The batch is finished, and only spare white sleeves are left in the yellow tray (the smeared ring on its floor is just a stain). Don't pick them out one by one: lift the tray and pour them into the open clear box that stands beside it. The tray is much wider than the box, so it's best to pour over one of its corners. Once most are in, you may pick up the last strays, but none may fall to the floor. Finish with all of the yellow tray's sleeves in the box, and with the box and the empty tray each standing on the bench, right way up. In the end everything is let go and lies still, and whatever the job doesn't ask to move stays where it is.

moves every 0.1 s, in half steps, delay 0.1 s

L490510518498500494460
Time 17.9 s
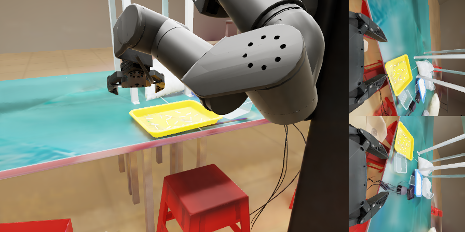C522 R619560509446558561576503565108e668514386 L471559445488559580599500515108e532522331

L482520535497498488460
L469528563497498481460e385568555
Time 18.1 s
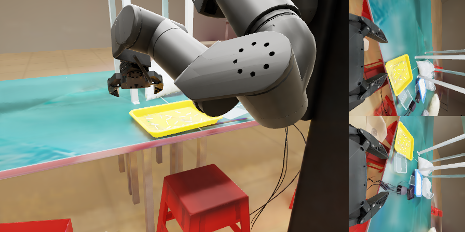C522 R619560509446558561576503565108e668514386 L471561446490561579599497515095e528525333

L463538579494498473460e367574581
L453546590492498469472
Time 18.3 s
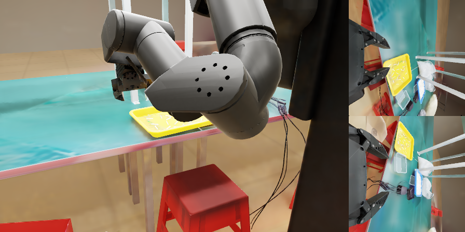C522 R619560509446558561576503565108e668514386 L468566453495564577598488516066e517532339

L454546599493498464483
L462546596492496462493
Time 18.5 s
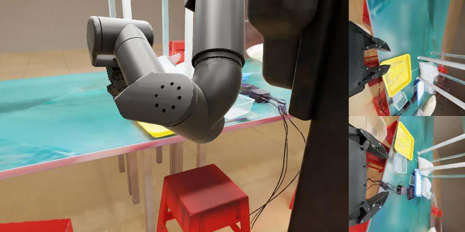C522 R619560509446558561576503565108e668514386 L463573464505567574594473518046e502541354

L466546588492496462500
L479544578491496460500e427506604
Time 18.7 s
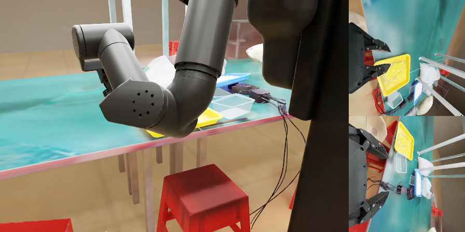C522 R619560509446558561576503565108e668514386 L459579472513568572589461521044e493544366

L484544567490496459500e434494593
L489544553490496459500
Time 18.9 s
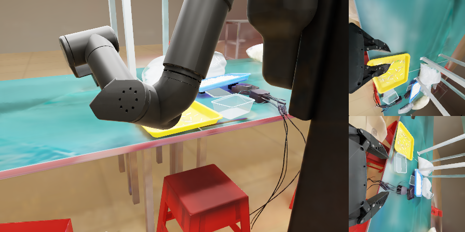C522 R619560509446558561576503565108e668514386 L458582477520569570584451524044e488544374

L499542546490496459500
L506534534492498465500
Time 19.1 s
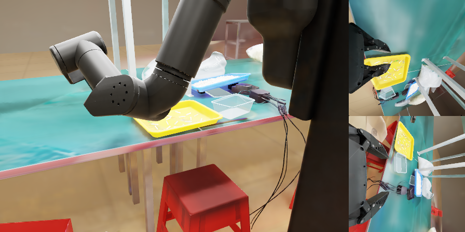C522 R619560509446558561576503565108e668514386 L458587482530567568575440527044e483544382

L507530522491498470500
L509522513493498478500
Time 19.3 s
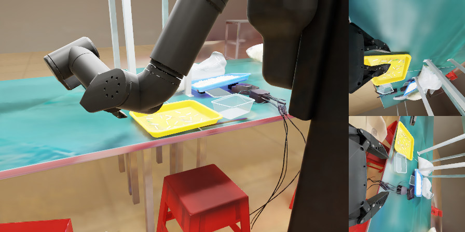C522 R619560509446558561576503565108e668514386 L459591485537565566567432529044e480542387

L504516507495498484500
L505506504497500492500e484488501
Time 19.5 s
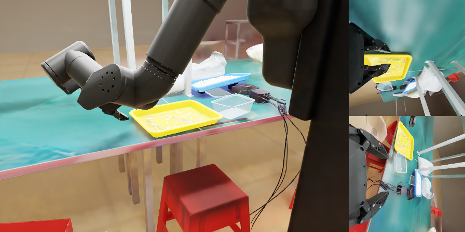C522 R619560509446558561576503565108e668514386 L459593486541564565562428531044e477540390

Le490492495
L496502498
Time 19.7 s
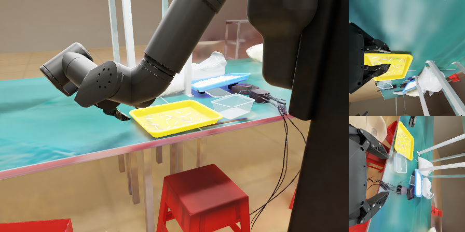C522 R619560509446558561576503565108e668514386 L460593487543563565560427531044e476539390

L499504498
hold
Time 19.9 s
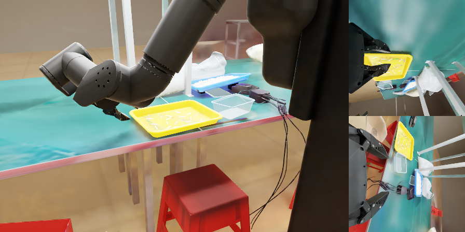C522 R619560509446558561576503565108e668514386 L460593487543563565561427532044e476539390

hold
hold
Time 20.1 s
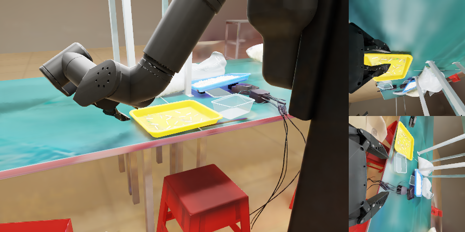C522 R619560509446558561576503565108e668514386 L460593487543563564561427532044e476539390

hold
L509518506
L519534511
L532546513498500501495
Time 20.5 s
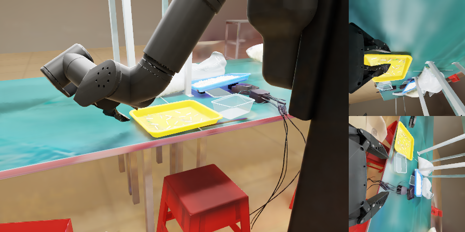C522 R619560509446558561576503565108e668514386 L460595488542564565561427532044e476540390

L537548514498500501495
L535536513499500498489e503502491
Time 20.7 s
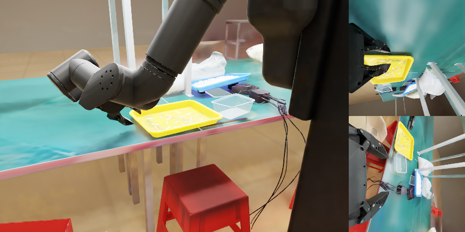C522 R619560509446558561576503565108e668514386 L464601490541564564562428532041e478541390

L526526512499500498491e494496487
L512522500497500502484
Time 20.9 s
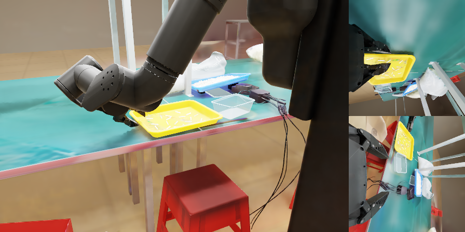C522 R619560509446558561576503565108e668514386 L466603491542564565561427532036e479541390

L514514500498500501487
L511506502502500499484
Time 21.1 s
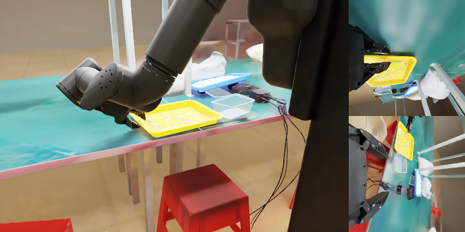C522 R619560509446558561576503565108e668514386 L467605491541565564562428533025e479541389

L508504505502500499489e488492493
L504502502500500500479e487490494
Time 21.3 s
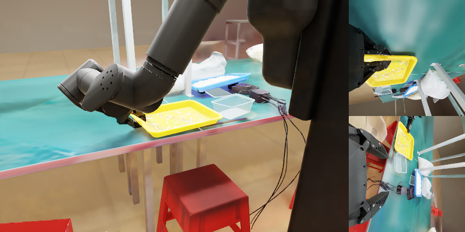C522 R619560509446558561576503565108e668514386 L468605492541564565561428532017e478541388

L502504496497502499483
L503502498499502498489
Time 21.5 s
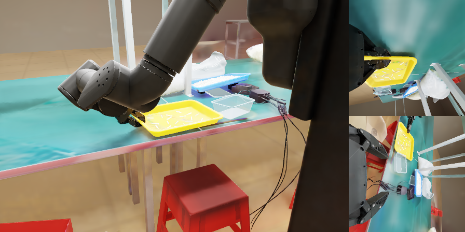C522 R619560509446558561576503565108e668514386 L468605492541564565561428533011e477540388

L503500498500500500489
L504500500500500500489
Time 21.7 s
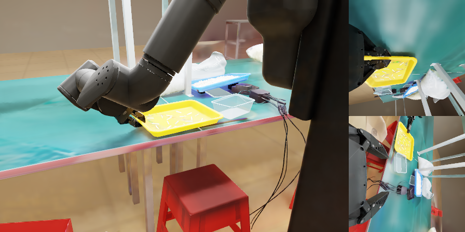C522 R619560509446558561576503565108e668514386 L468605492541564564561428533011e477540388

hold
hold
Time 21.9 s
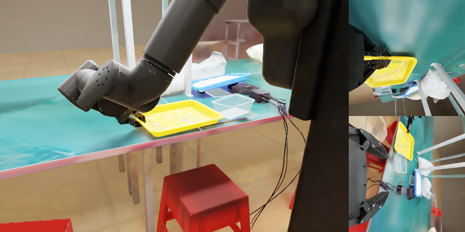C522 R619560509446558561576503565108e668514386 L468605492541564564561428533011e477540388

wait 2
L495484496
L487470494501502497490
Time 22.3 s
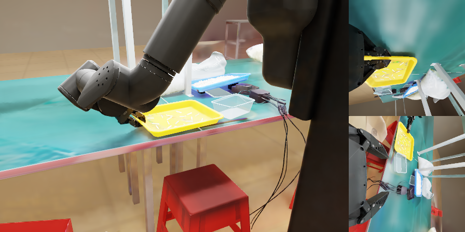C522 R619560509446558561576503565108e668514386 L469605491542565564561428533011e477540388

L479436497
L474412500504498502490
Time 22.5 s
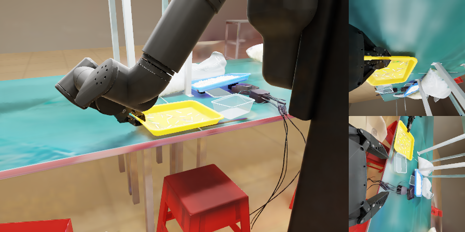C522 R619560509446558561576503565108e668514386 L468602490543565563561428533011e476539388

L481388512508498509490e484486489
L494374520507500515490e486488497
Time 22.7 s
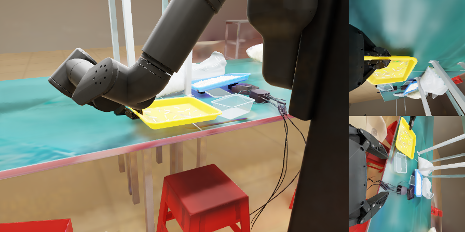C522 R619560509446558561576503565108e668514386 L466593490542565563562428533011e475539388

L508380528505500518490
L520380542506500517490
